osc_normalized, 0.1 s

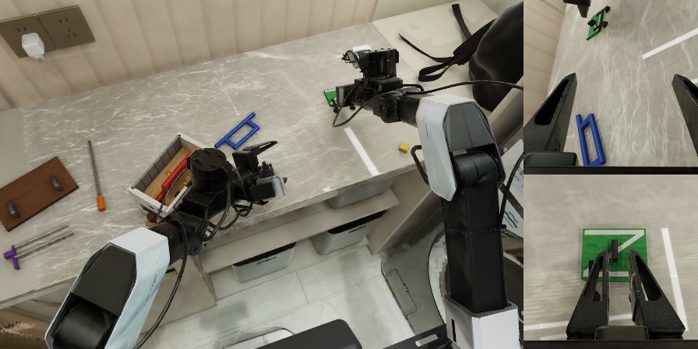R 612 -388 47, 79 -6 -61, -8 -100 0, 17. L 435 -137 91, 39 -88 -27, -67 -7 -74, 79. Camera 81 10 675, 49 -16 -85, -31 -95 0

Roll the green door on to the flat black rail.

[0.018, 0.001, -0.049, 0.000, 0.005, -0.001, 0.66, 0.000, 0.000, 0.000, 0.000, 0.000, 0.000, -0.54]
